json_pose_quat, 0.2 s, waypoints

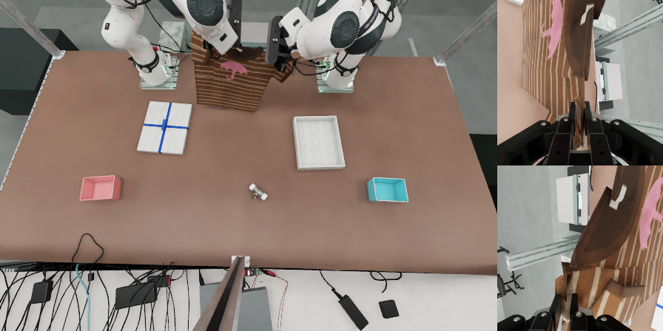R 215 -120 504, -69 -17 -70, 71 -3 -70, 14. L 241 109 425, -57 -36 -74, -81 7 58, 13. Camera 872 33 1034, -31 -1 -95, -2 100 0
{"right": {"position": [0.215, -0.120, 0.504], "rotation": [0.207, -0.638, -0.666, 0.327], "gripper": 0.014}, "left": {"position": [0.241, 0.109, 0.425], "rotation": [0.350, 0.676, -0.643, -0.085], "gripper": 0.013}}

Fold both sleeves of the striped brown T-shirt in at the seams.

{"right": {"position": [0.240, -0.130, 0.478], "rotation": [0.224, -0.634, -0.669, 0.316], "gripper": 0.000}, "left": {"position": [0.287, 0.098, 0.452], "rotation": [0.274, 0.710, -0.630, -0.157], "gripper": 0.000}}
